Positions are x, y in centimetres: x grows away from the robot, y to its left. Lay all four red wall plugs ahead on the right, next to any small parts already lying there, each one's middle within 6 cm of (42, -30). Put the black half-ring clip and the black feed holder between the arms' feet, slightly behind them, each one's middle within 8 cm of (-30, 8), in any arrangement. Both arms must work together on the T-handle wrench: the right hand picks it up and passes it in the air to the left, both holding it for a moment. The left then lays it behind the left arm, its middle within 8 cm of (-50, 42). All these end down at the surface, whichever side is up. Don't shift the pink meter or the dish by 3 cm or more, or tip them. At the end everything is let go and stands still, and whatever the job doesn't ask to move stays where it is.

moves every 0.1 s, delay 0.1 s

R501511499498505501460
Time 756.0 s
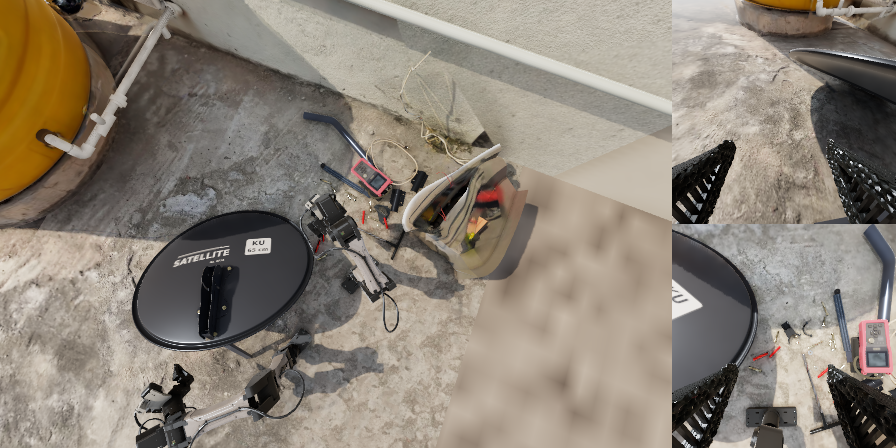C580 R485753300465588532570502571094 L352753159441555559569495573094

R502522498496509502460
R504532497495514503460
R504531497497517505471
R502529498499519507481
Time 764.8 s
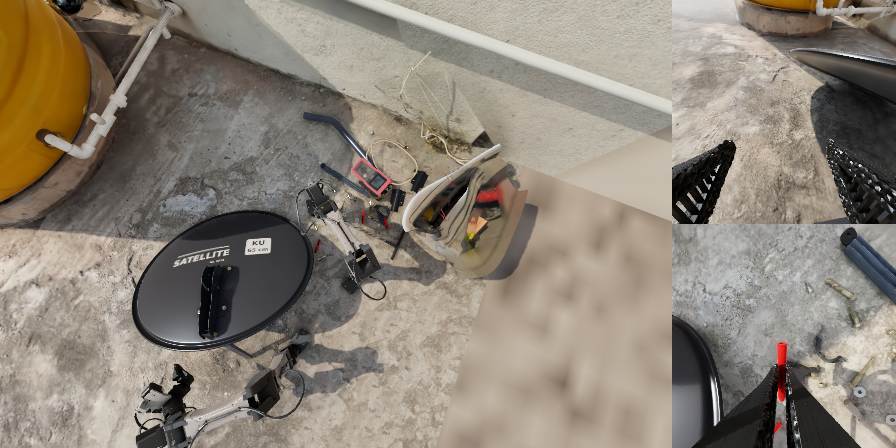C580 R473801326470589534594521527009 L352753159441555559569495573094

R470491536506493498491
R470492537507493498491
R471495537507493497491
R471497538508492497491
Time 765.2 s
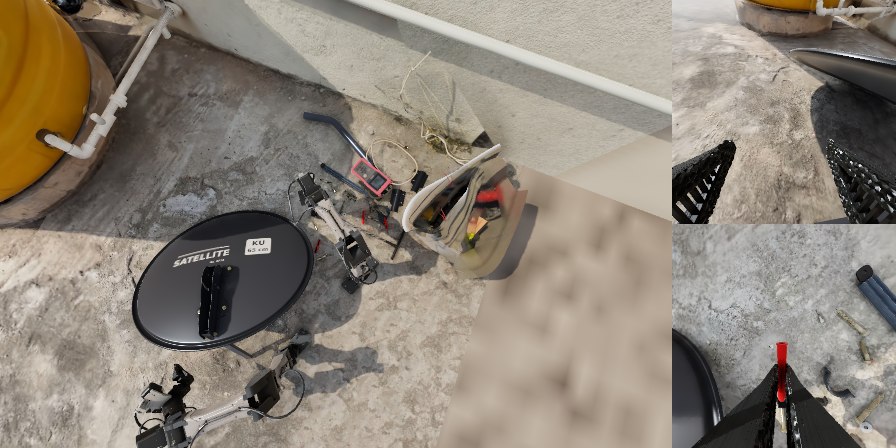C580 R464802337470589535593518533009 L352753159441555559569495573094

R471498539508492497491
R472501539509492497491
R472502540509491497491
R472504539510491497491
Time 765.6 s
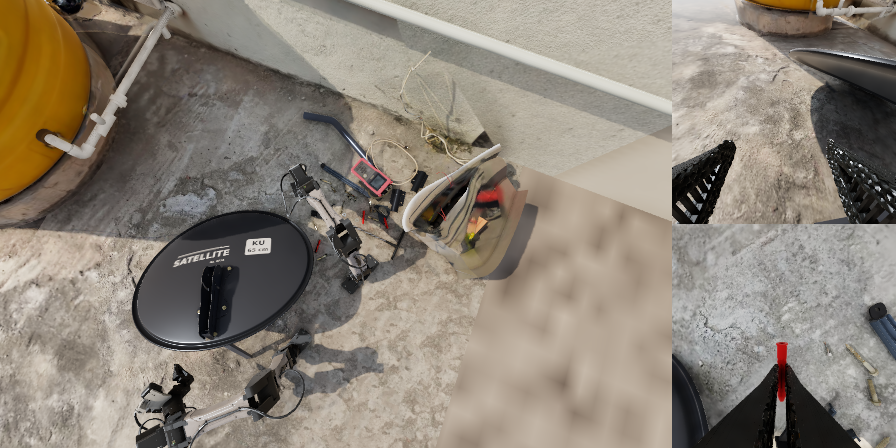C580 R457806348471588537591513540009 L352753159441555559569495573094

R471505540510491497491
R471506540510491497491
R471506540510491498491
R479501528508493499491
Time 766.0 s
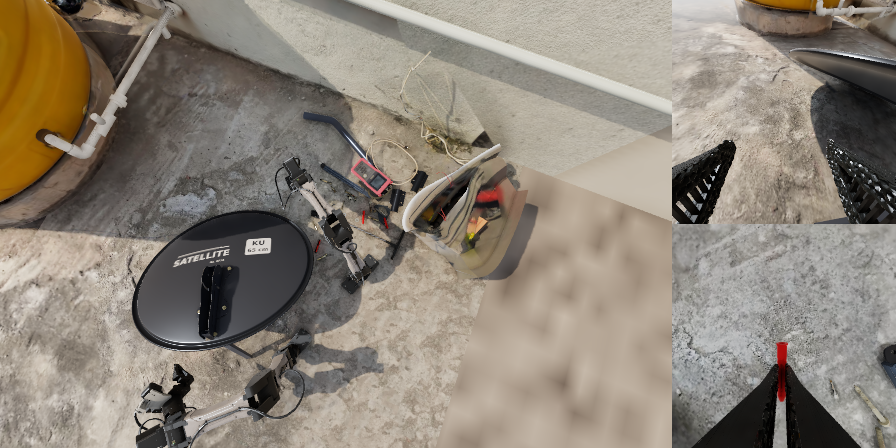C580 R450813359472588539588507547009 L352753159441555559569495573094

R482502523507494499491
R483501522507495500491
R482501523507496500491
R484504519505497500491
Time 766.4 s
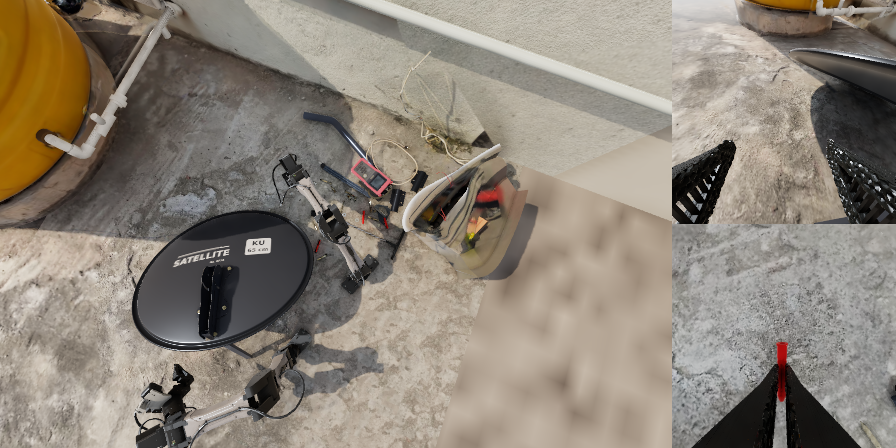C580 R446818366472587540586504552009 L352753159441555559569495573094

R486503516505498501491
R487501514505498501491
R489497511504499502491
R488494512505499502491
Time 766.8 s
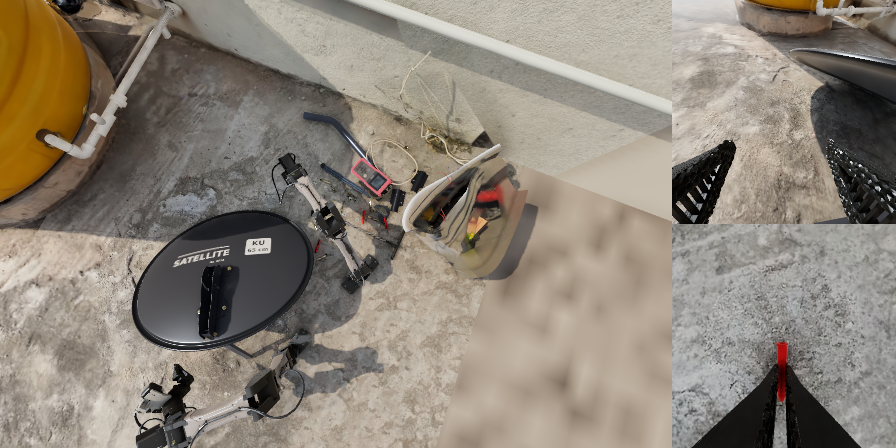C580 R444822368472587540585503553009 L352753159441555559569495573094

R488493512505499502491
R487495513505499502491
R488495511505499502491
R489496510504499502491
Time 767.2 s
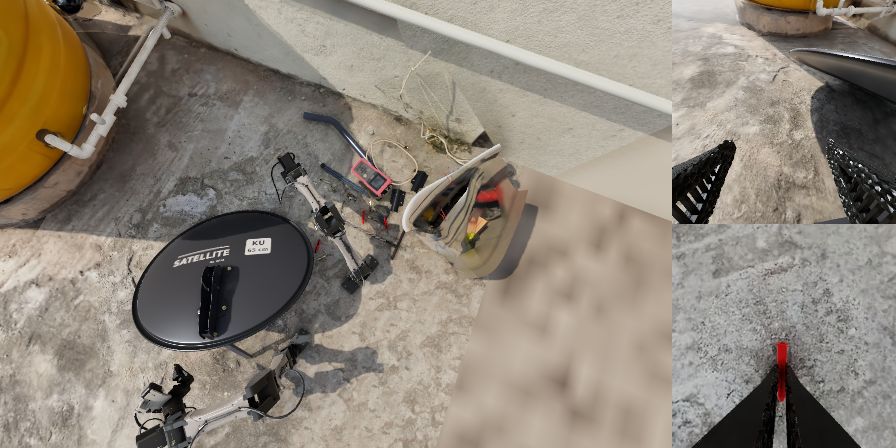C580 R443824370472587541585503553009 L352753159441555559569495573094

R489497510504499502491
R489497510504499502491
R490497508504499502491
R491497507503499501491
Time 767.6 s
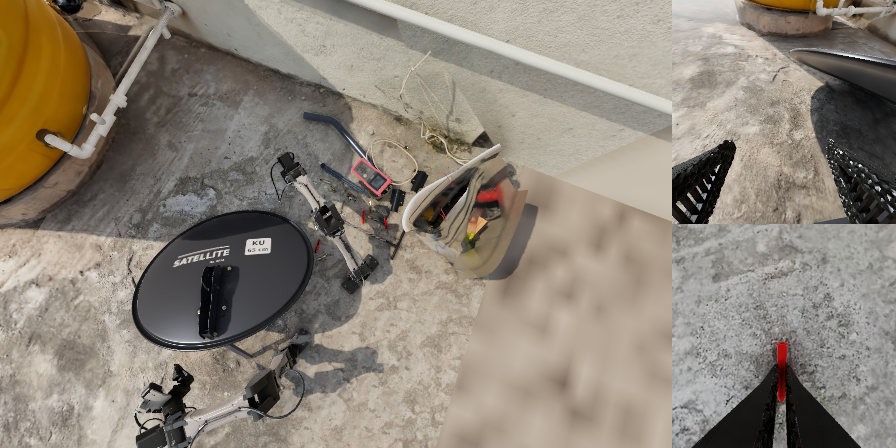C580 R442824371472586542585503553009 L352753159441555559569495573094

R492497506503499501491
R492497506503499501491
R492497505503499501491
R492497505503499501491
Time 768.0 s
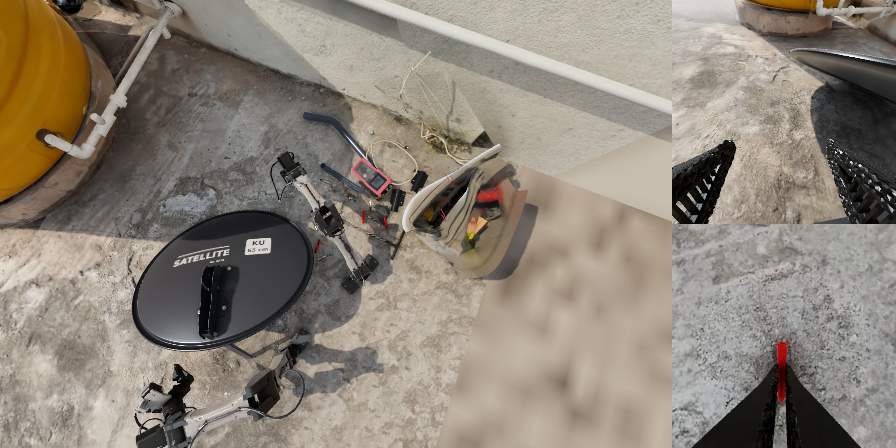C580 R442824371472586542585502553009 L352753159441555559569495573094

R492497505503499501491
R492497505503499501491
R492497505503499501491
R493497505503499501491
R495497504
R497498503
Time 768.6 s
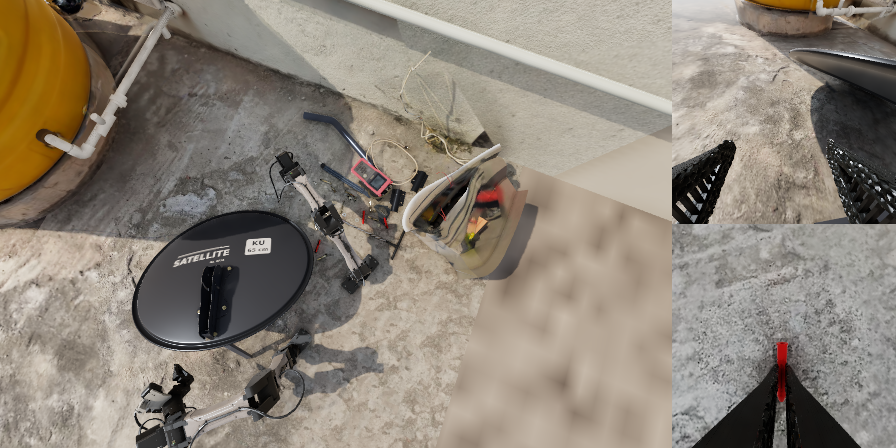C580 R441824372471586543585502553009 L352753159441555559569495573094

R498498503
R498498503
R498498503
R498498502
R499498502
R499498501
R499498501
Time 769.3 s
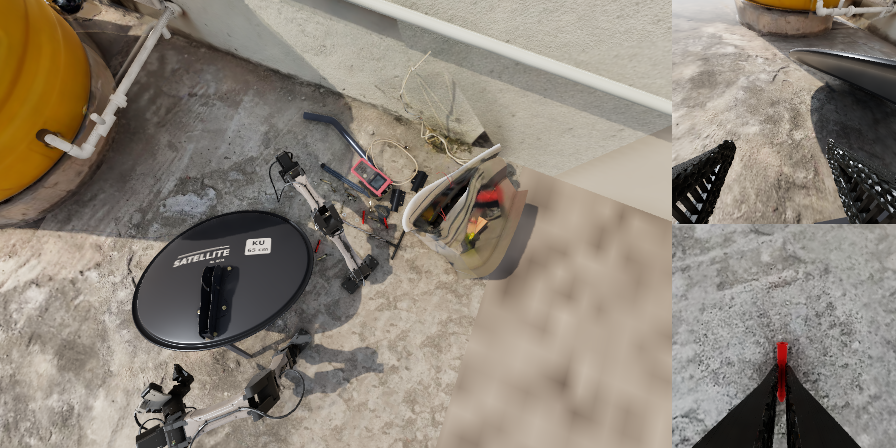C580 R440824372471585544585502553009 L352753159441555559569495573094

R500498501
R499498501
R499498501
R499498501
R499498501
R500498501
R500498501
hold
R500498500500500501517
R500498500500500501517
R500498500500500501514
hold
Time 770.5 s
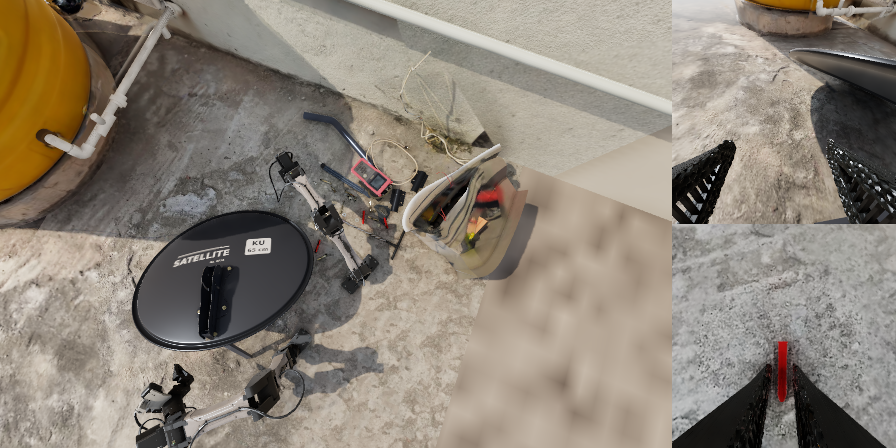C580 R440824373471585544585502553025 L352753159441555559569495573094

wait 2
R500488499
R500477499
R503468494498501501500
R506462488496502502500
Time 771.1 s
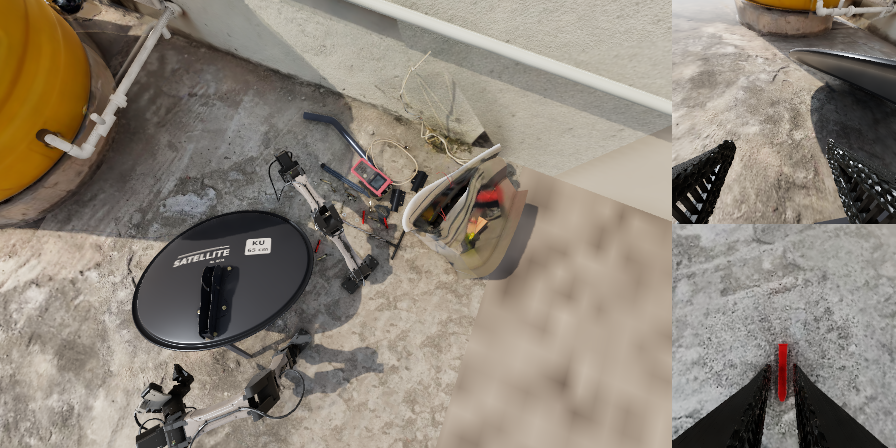C580 R440821374470584545585502553025 L352753159441555559569495573094

R515462470490507503500
R521452457487511506500
R523445451487513508500
R522446451488514509500
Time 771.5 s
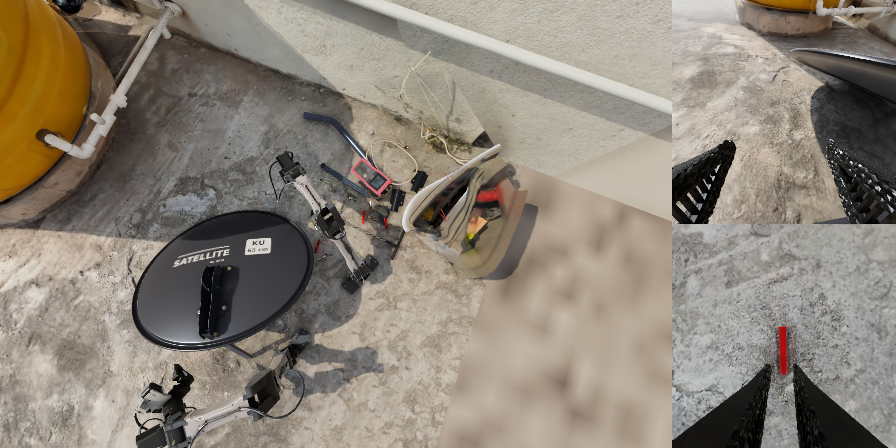C580 R443816367472587540587506548025 L352753159441555559569495573094

R521457453487514509500
R523471450485513507500
R525479448483513506500
R526480447484513506500
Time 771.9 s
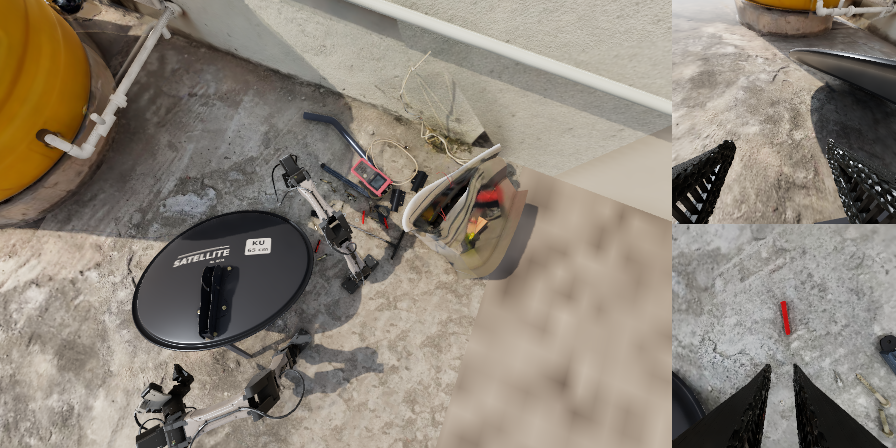C580 R449805356471589536592515536025 L352753159441555559569495573094

R527481448485513506500
R527482448486512506500
R528485449486511505500
R528489449486511505500
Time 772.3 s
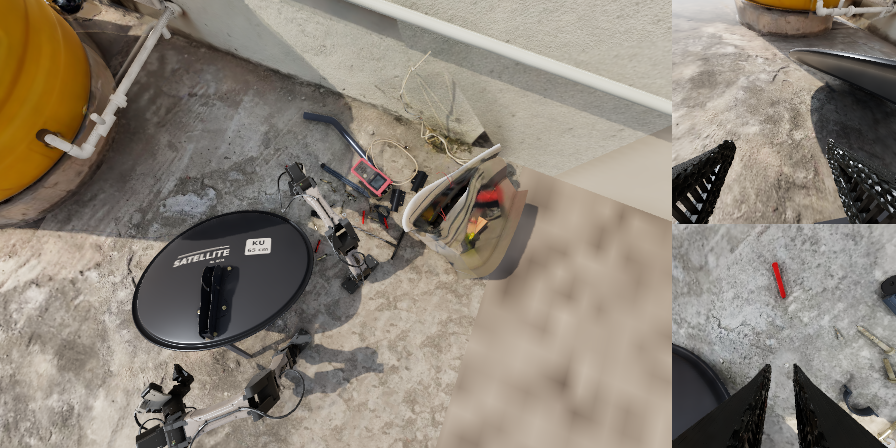C580 R456802342471592528594522524025 L352753159441555559569495573094

R530493450486511505500
R531495450486511505500
R530495450486511505500
R528495450487511505500
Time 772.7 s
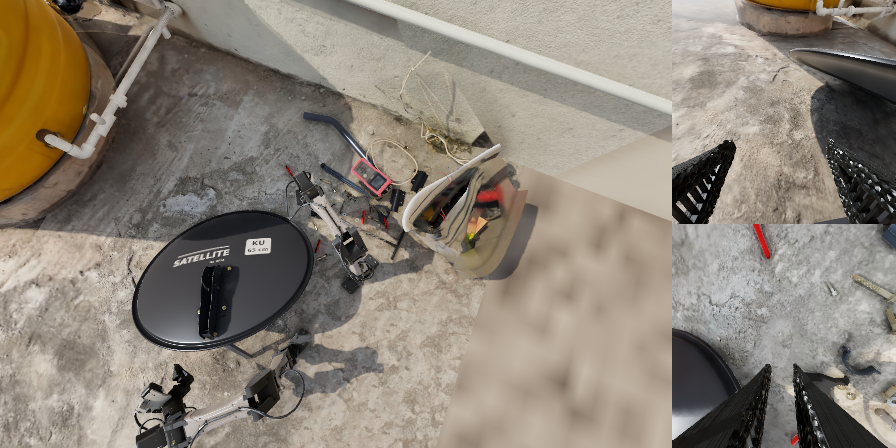C580 R464803329471594520595527513025 L352753159441555559569495573094

R527495449487511505500
R527496449487511505500
R527496449487511505500
R527497449487512505500
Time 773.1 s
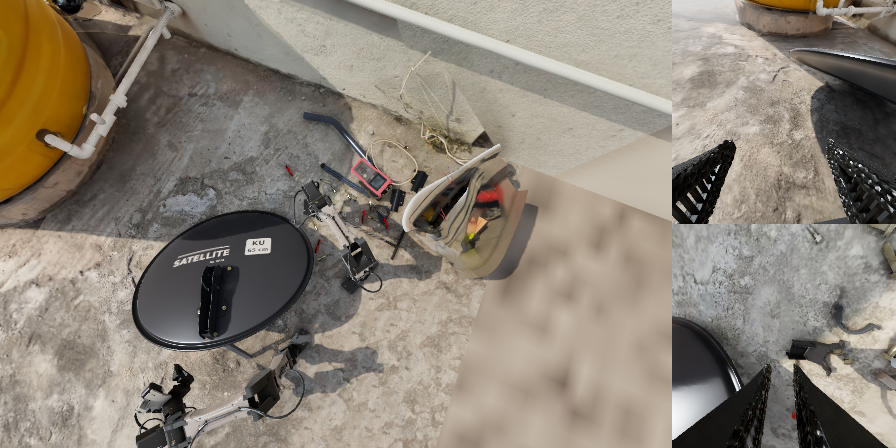C580 R471804316470594515595530503025 L352753159441555559569495573094

R527498449486512505500
R527499448486512505500
R528500447485512505500
R528501445484511505500
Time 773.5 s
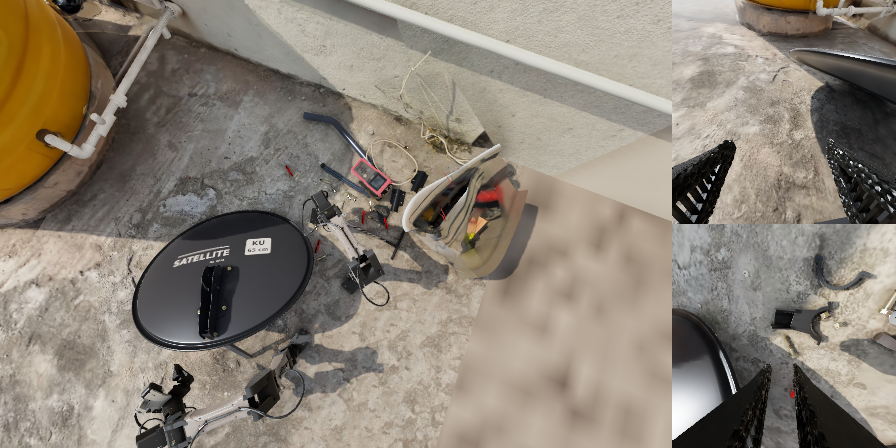C580 R478804305467594510594534491025 L352753159441555559569495573094

R526504445484511504500
R525507444483511504500
R523509445483511503500
R518505457486509503500
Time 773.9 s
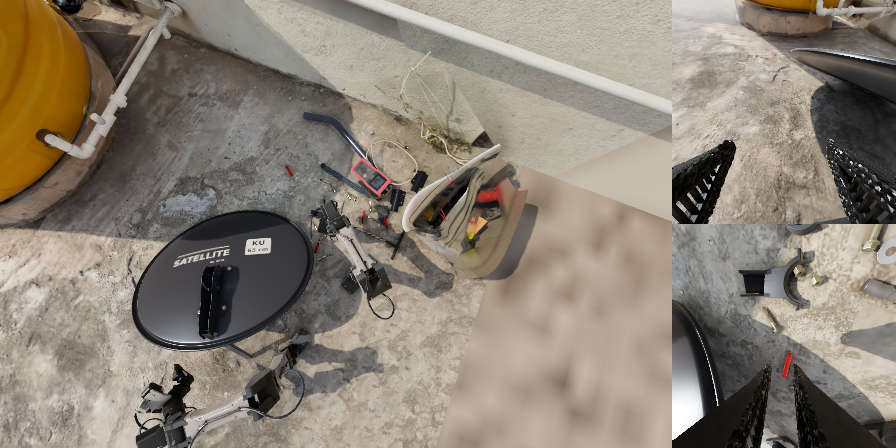C580 R485806292464593505591536479025 L352753159441555559569495573094

R505509468489507502500
R496513477491505501500
R492516481492504501500
R490514486494503502500
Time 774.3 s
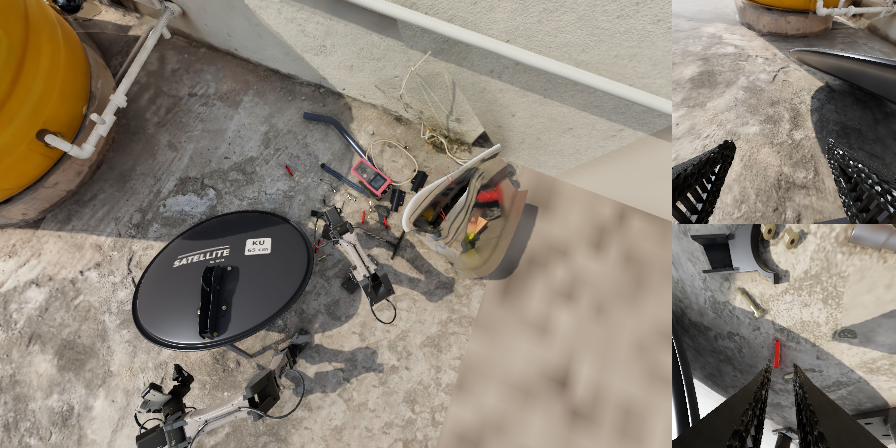C580 R487810285464593500590534472025 L352753159441555559569495573094

R491512490495504502500
R493510491495503502500
R494509491495503502500
R495509491495502501500
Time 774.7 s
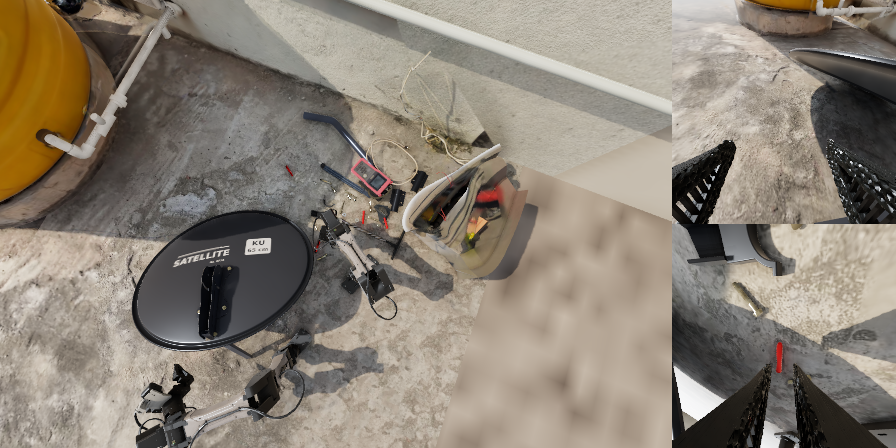C580 R484813285464593499589535470025 L352753159441555559569495573094

R496507489495502501500
R496507489495502501500
R497507489496502501500
R498506489495502500500
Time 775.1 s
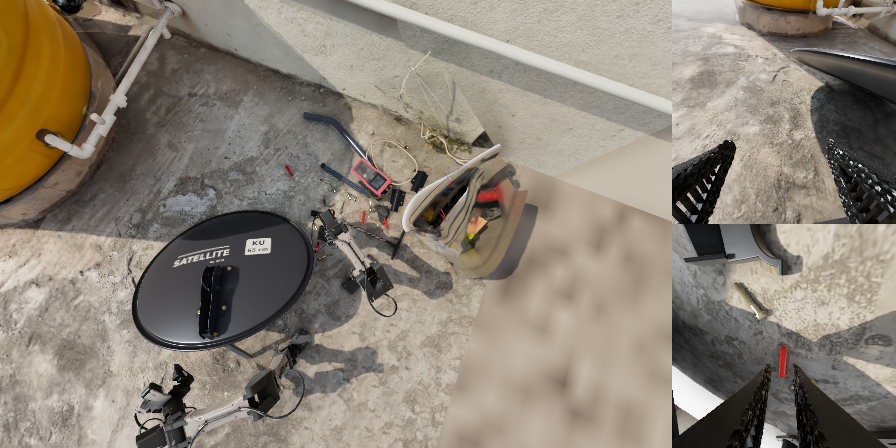C580 R482815285463593500589535470025 L352753159441555559569495573094

R500504489495502500500
R502503490495502500500
R503502490496501500500
R503502489496501500500
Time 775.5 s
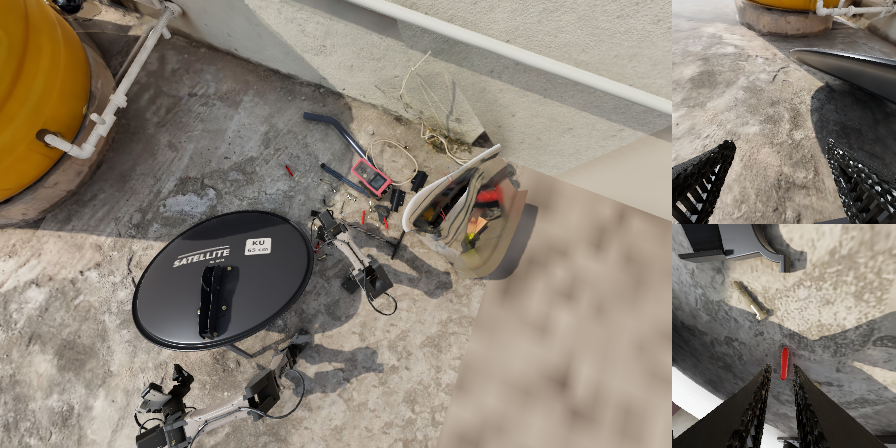C580 R481816285463593500589535470025 L352753159441555559569495573094

R503502489495501500500
R503502489495501500500
R504502488495501500500
R504502488495501500500
R504502488495501500500
R503502489495501500500
R503502488495501500500
R503501489496501500500
R503501490496501500500
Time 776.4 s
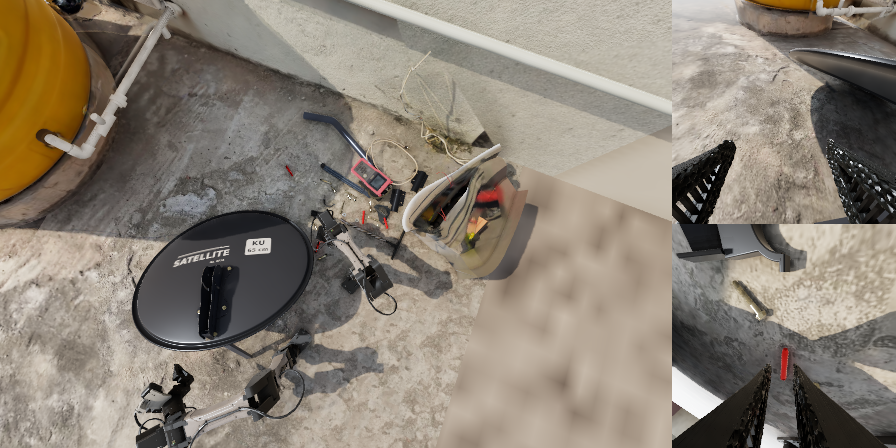C580 R481816285463593499588535470025 L352753159441555559569495573094

R503501490496501500500
R503500490496501500500
R503500491496501500500
R500505489496502500500
R498510487496503500500
R496515487496503500500
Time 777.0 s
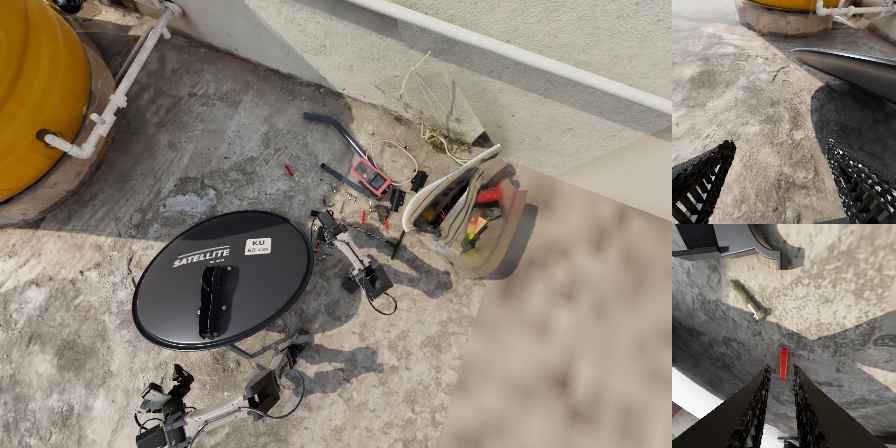C580 R481817284463593499588535469025 L352753159441555559569495573094

R495514490497503500500
R495512494498503501500
R496510495
R497509495
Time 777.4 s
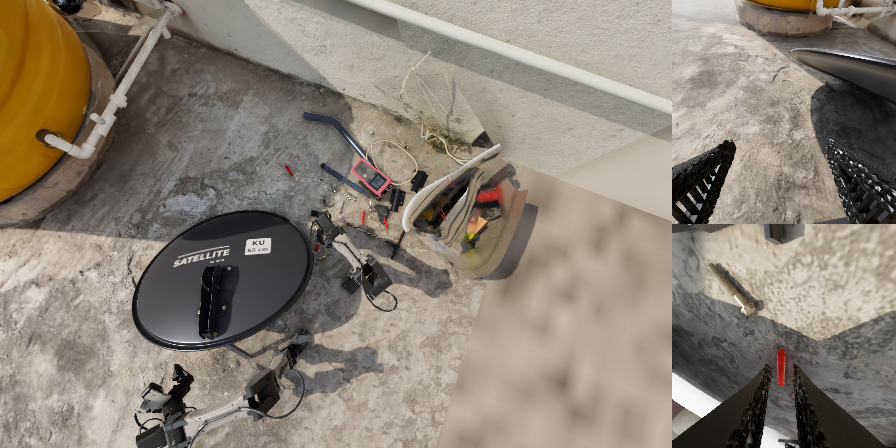C580 R479821282463593498588534467025 L352753159441555559569495573094

R497509494
R499507494
R499507494
R499508494
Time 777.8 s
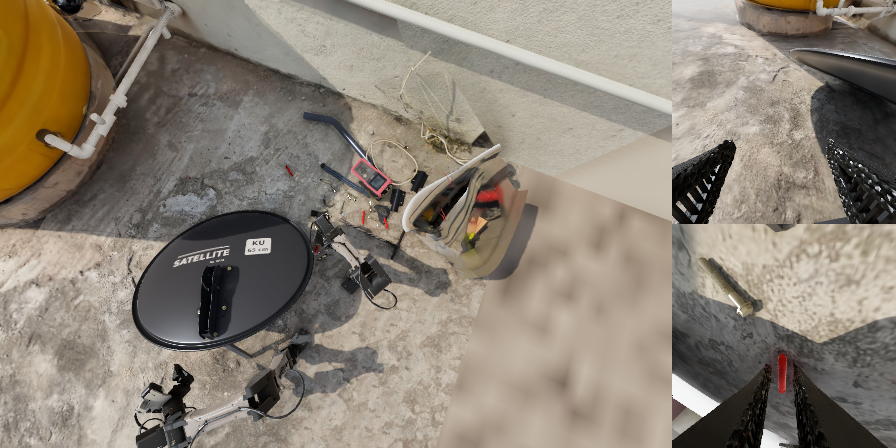C580 R478823282462592498588535467025 L352753159441555559569495573094

R500507494
R502505495
R504505494498501498500
R504505493498501498500
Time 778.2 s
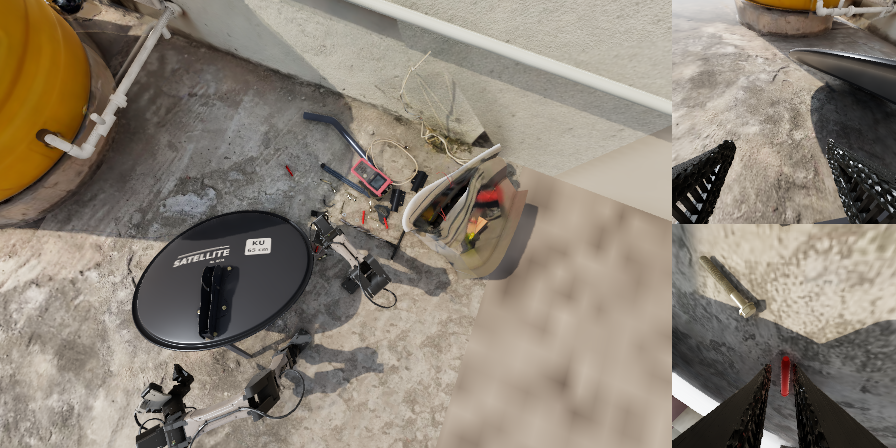C580 R477824282461592499587536467025 L352753159441555559569495573094

R504505493498501498500
R505505493497501498500
R506505493497501497500
R506505493497501497500
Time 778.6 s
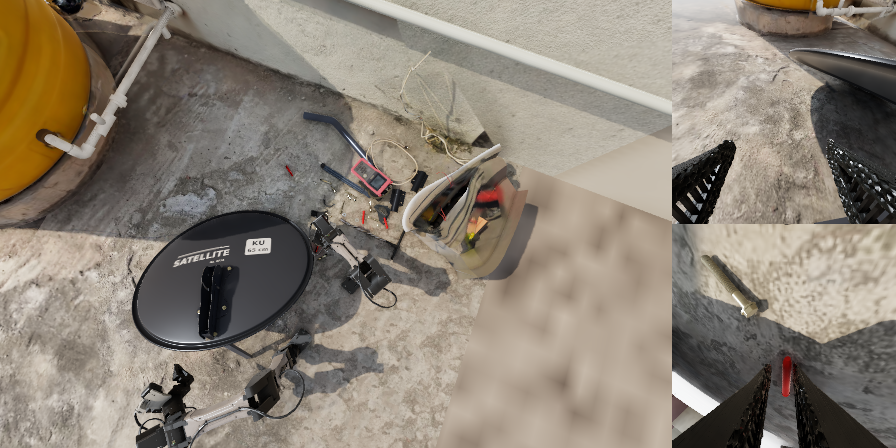C580 R477824282461592499587537467025 L352753159441555559569495573094

R506505493497501497500
R506505493497501497500
R506505493497501497500
R506505493497501498500
R505504494497501498500
R505504494498500498474
R505504494498500498474
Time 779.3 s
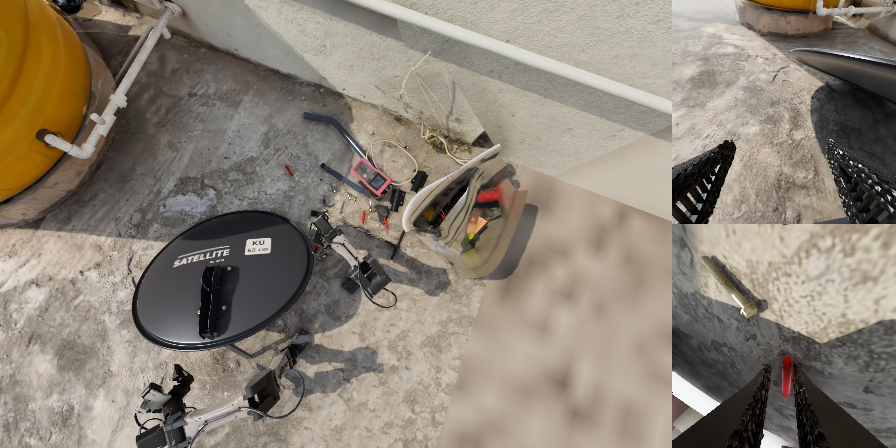C580 R477824281461592499587536466017 L352753159441555559569495573094

R503502496499500499492
R503502496499500499492
R503502496499500499492
R503502496
R503502496
R503502496
R503502496
R503501496
R503502496
R503501496
R503501496
R503501496
R503501497
R503501497
R503501496
R503501497
R507492499
R512482501
R516466509501496498492
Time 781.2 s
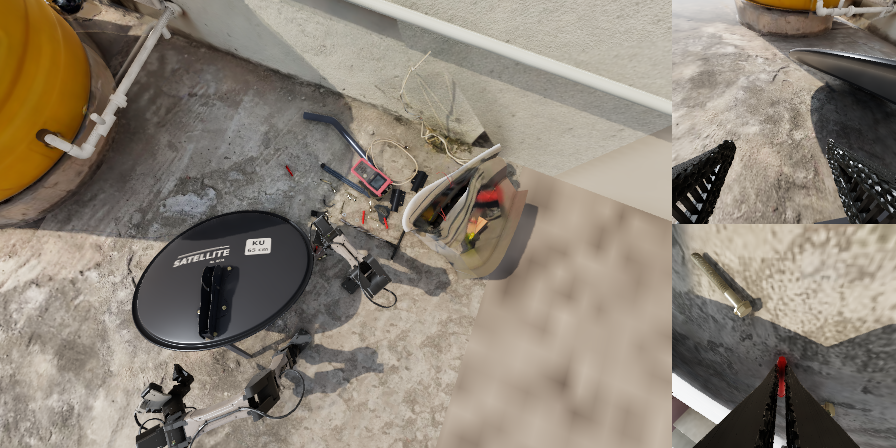C580 R478824281462592498587535466008 L352753159441555559569495573094

R515450519504492499492
R506438533511485500492
R504437536514479500492
R501444540514476497492
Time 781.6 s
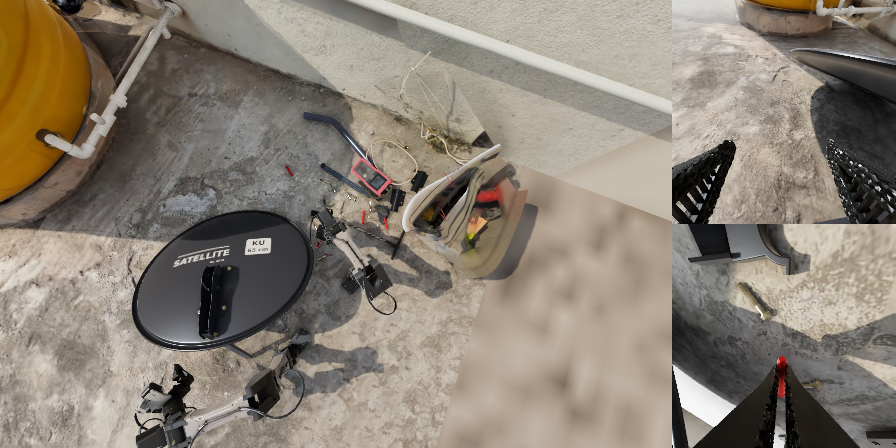C580 R480812287463593500589536472008 L352753159441555559569495573094

R500452545514475495492
R495469546511480494492
R492480544510485494492
R489486543509490495492
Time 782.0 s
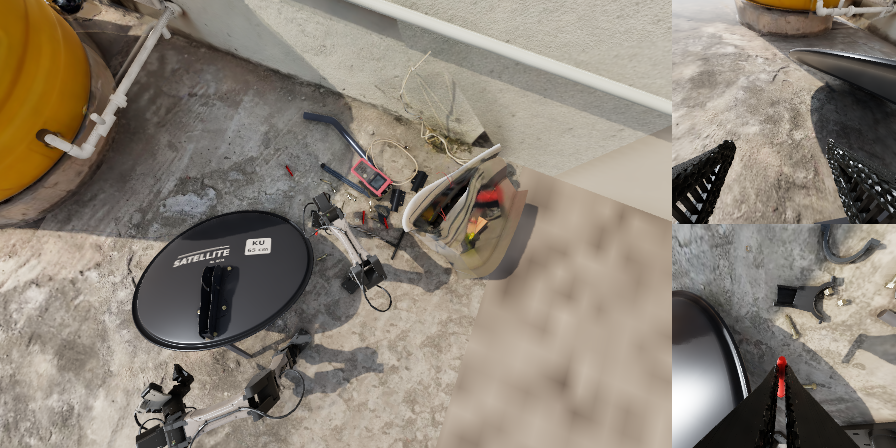C580 R477800301464593503593536495008 L352753159441555559569495573094

R486490545509494497492
R483491547509496498492
R480495548509498499492
R478496550509500499492
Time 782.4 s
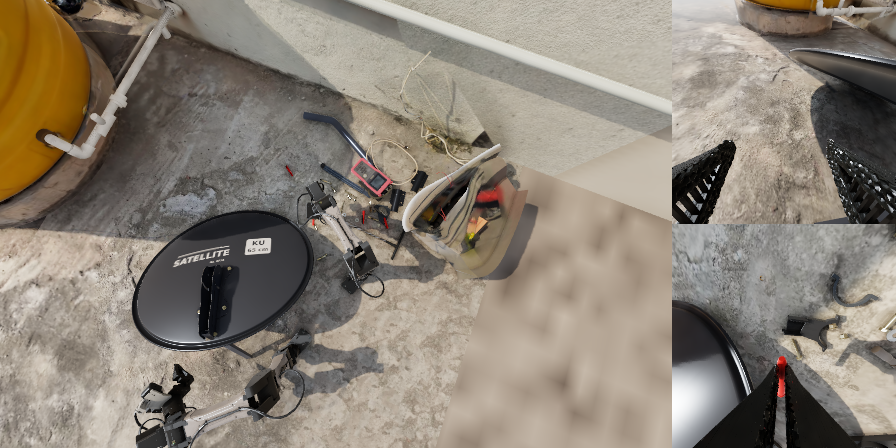C580 R473800312468595505595532501008 L352753159441555559569495573094

R476497550509501500492
R474497552510501501492
R473497553510502502492
R474498554510503503492
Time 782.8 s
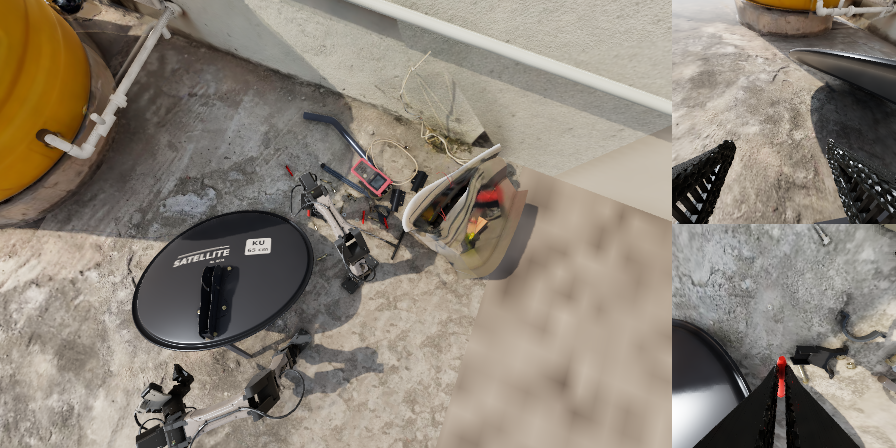C580 R467804323471595506596529503008 L352753159441555559569495573094

R474499554509504503492
R475500554508505503492
R476502554507506504492
R477505553506507505492
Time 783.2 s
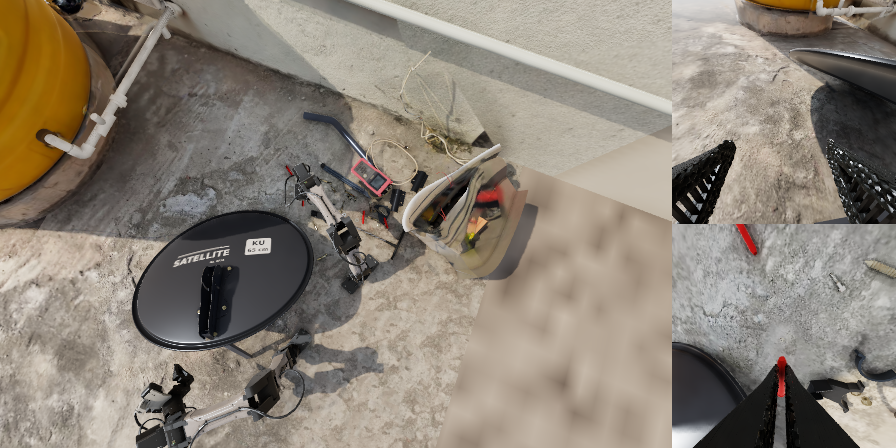C580 R459808336471595510596529501008 L352753159441555559569495573094

R480507551504507505492
R486502540504505505492
R489503534504504505492
R492504529503504504492
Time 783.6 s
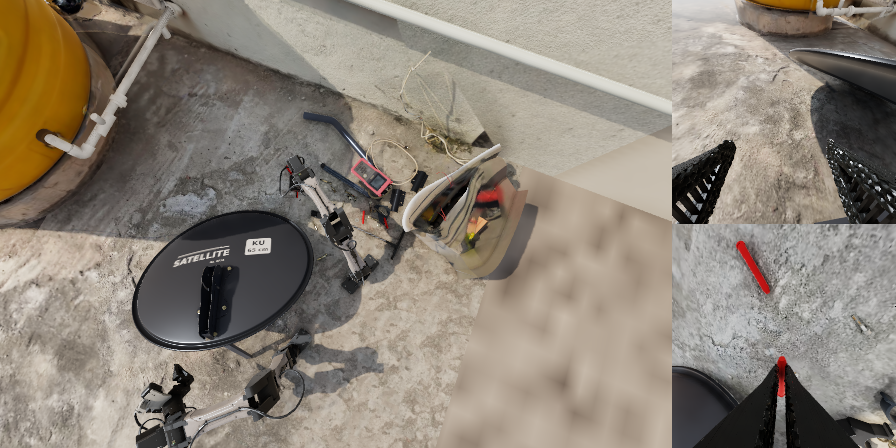C580 R453813347469594512595531498008 L352753159441555559569495573094

R491504531503504504492
R492506529503503504492
R495505524503503504492
R496503521503503504492
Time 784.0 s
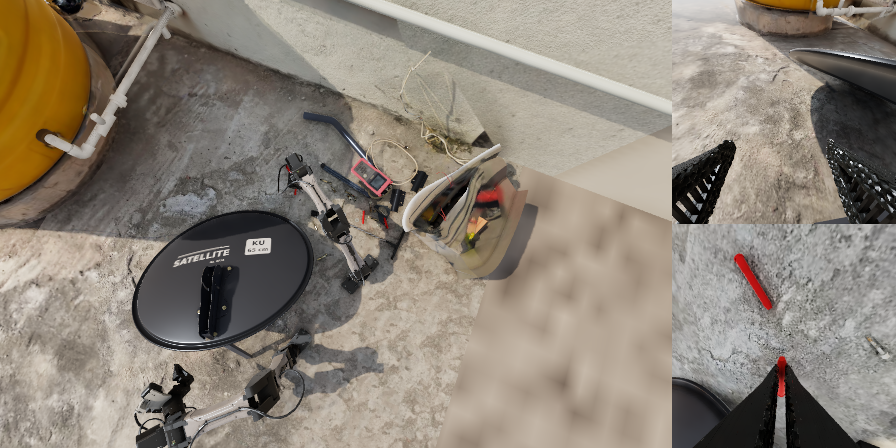C580 R450818351469594513595531496008 L352753159441555559569495573094

R496498521504502504492
R495496522505502504492
R495496523505502504492
R495497523505502504492
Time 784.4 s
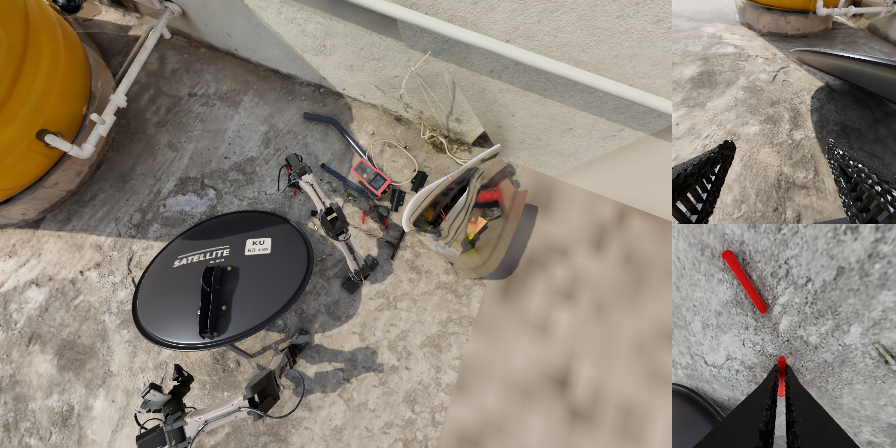C580 R450821352470595512595531495008 L352753159441555559569495573094

R496497521505502504492
R496497521504502504492
R495497521505502504492
R496497521505502504492
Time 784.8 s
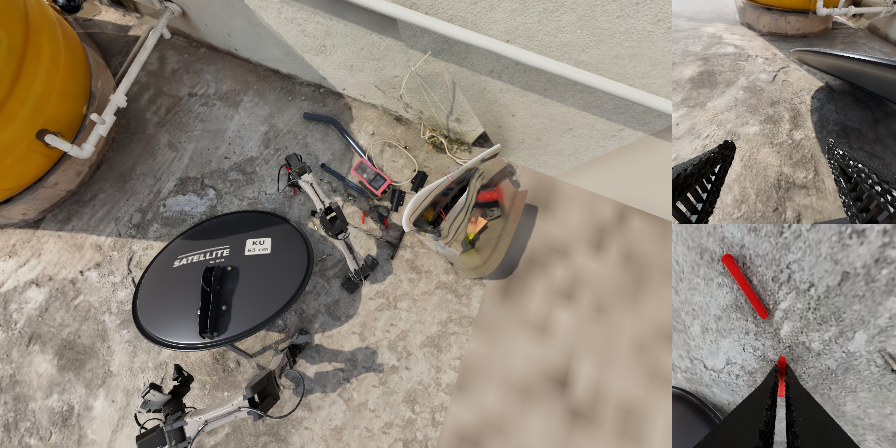C580 R449822354470595512595531495008 L352753159441555559569495573094

R498497518504502504492
R498497518504502504492
R498497518504501504492
R498497518504501504492
R498497518504501504492
R498497518504501504492
R498497518504501504492
R498498515504501503492
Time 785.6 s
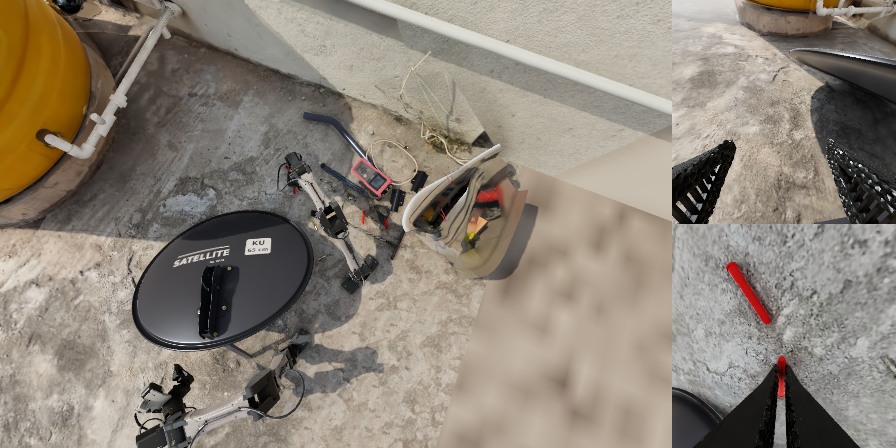C580 R448822355469594513595532495008 L352753159441555559569495573094

R498497511503501502492
R498498507
R498498505
R499498503
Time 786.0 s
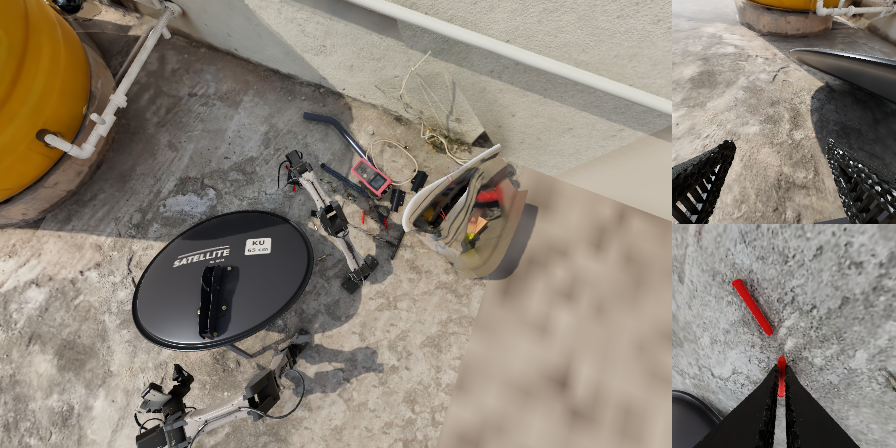C580 R448822358467593515594534495008 L352753159441555559569495573094

R499498503
R499498503
R499498503
R499498503
R499498503
R499498503
R499498503
R499498503
R500498502
hold
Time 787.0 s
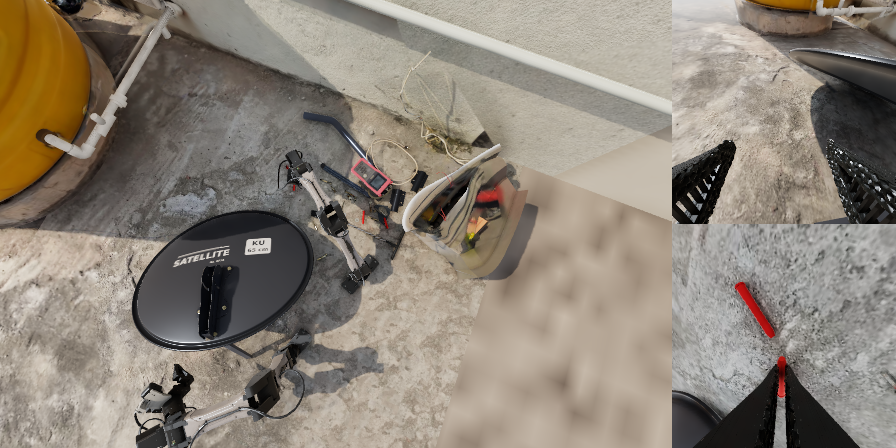C580 R448822358466593515594535495008 L352753159441555559569495573094

hold
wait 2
R501499499500500500516
R500499499500500500516
R500499499500500500513
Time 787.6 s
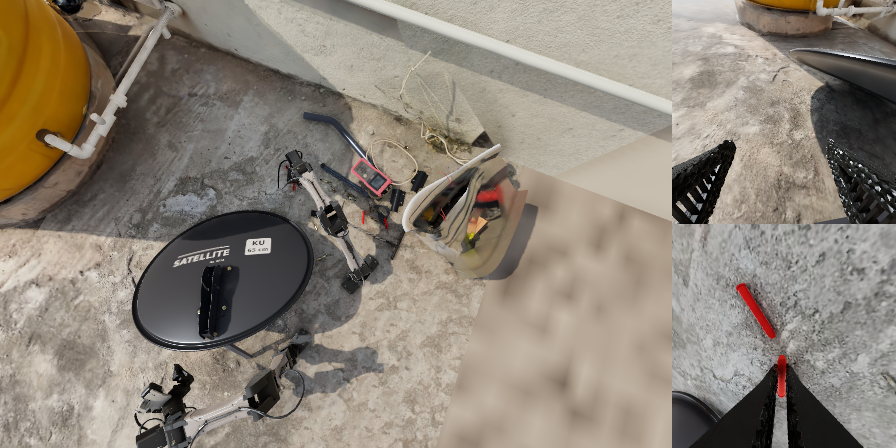C580 R448822358466593516594535495017 L352753159441555559569495573094

hold
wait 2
R501488499
R501477499
R504469497
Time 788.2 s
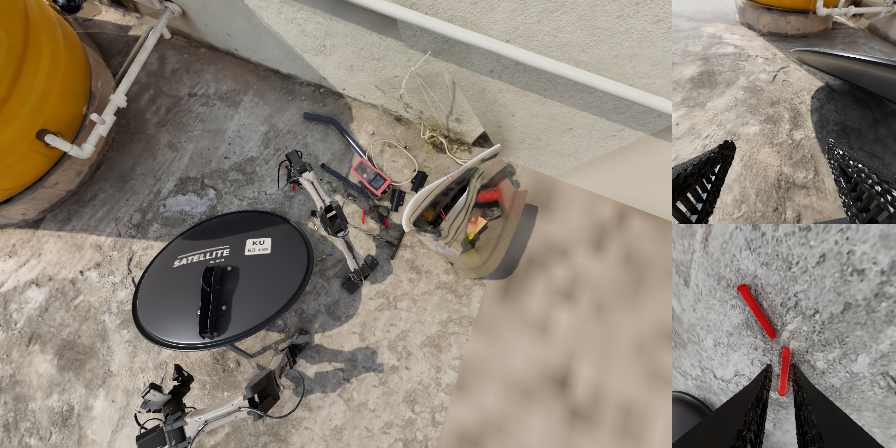C580 R447821359466593516593535495023 L352753159441555559569495573094

R510468492499500498500
R524473482499500495500
R534469476500501494500
R541461474503501494500
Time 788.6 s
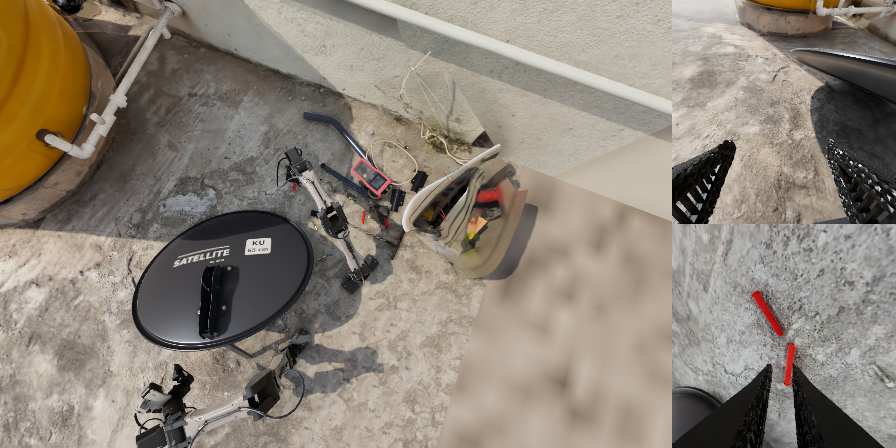C580 R449816358467593516594535494023 L352753159441555559569495573094

R541456477506500494500
R541459478508499494500
R541470477507499493500
R542477476507499493500
